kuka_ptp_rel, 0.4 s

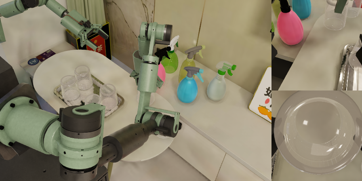R joints 153 -89 -95 -78 20 126 15, 526 -169 113, 16 6 -99, 26 -96 -2, 66. L joints 48 66 -60 -102 -74 53 21, 517 95 210, 23 -88 -43, -97 -25 0, 74. Camera -176 -764 1044, 50 47 -72, 69 -73 0

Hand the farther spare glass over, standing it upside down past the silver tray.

R: PTP_REL {A1 1.75, A2 -7.69, A3 11.83, A4 -1.63, A5 3.23, A6 1.70, A7 4.16}
R: GRIP(56.4)
L: PTP_REL {A1 -0.31, A2 1.94, A3 2.79, A4 -6.26, A5 8.37, A6 0.73, A7 -10.02}
L: GRIP(75.4)
